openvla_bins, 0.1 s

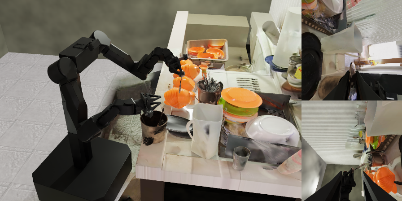R 42 -2 1585, 92 -23 31, 1 82 57, 36. L 178 -161 1803, 48 73 -50, -12 -51 -85, 11. Camera 1189, 0 -83 -56

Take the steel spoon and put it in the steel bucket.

128 129 126 128 130 129 92 133 126 133 138 129 126 0
